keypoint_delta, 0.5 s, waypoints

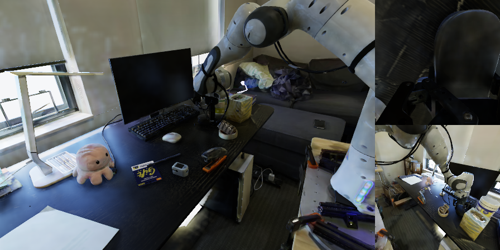R 114 491 1050, 0 99 10, 4 -10 99, 70. Camera 506, -2 44 90, 100 5 0

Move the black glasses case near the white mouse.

R491421481502495539499503460
